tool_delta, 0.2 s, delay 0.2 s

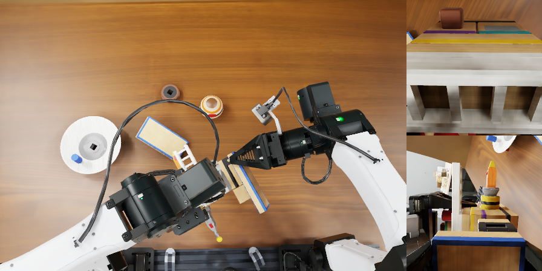R 71 678 171, -93 32 -17, 27 92 27, 64. L -34 716 95, 17 96 20, 48 9 -87, 63. Camera 903, 0 95 31, 100 0 0

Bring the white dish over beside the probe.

R496498502505500503489 L500500500500500500489
